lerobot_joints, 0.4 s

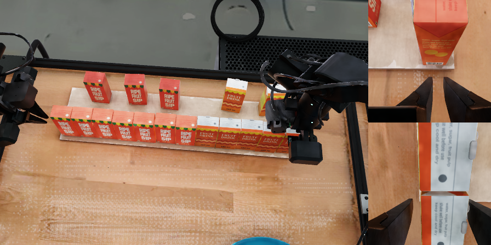R joints -42 92 64 -62 0 -41, 183 -262 93, -1 0 -100, 100 -1 -1, 47. L joints 79 77 36 -41 35 76, 188 327 64, -1 -58 -82, -100 0 2, 9. Camera -160 -30 848, 42 2 -91, 8 -100 1
{"right_j1.pos": -41.7, "right_j2.pos": 92.2, "right_j3.pos": 64.3, "right_j4.pos": -62.2, "right_j5.pos": 0.1, "right_j6.pos": -41.3, "right_grip.pos": 59, "left_j1.pos": 78.7, "left_j2.pos": 77.4, "left_j3.pos": 35.8, "left_j4.pos": -41.2, "left_j5.pos": 34.7, "left_j6.pos": 76.2, "left_grip.pos": 12}

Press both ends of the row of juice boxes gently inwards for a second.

{"right_j1.pos": -41.7, "right_j2.pos": 92.0, "right_j3.pos": 65.2, "right_j4.pos": -63.3, "right_j5.pos": 0.1, "right_j6.pos": -41.3, "right_grip.pos": 63, "left_j1.pos": 78.7, "left_j2.pos": 77.4, "left_j3.pos": 35.8, "left_j4.pos": -41.2, "left_j5.pos": 34.8, "left_j6.pos": 76.2, "left_grip.pos": 10}
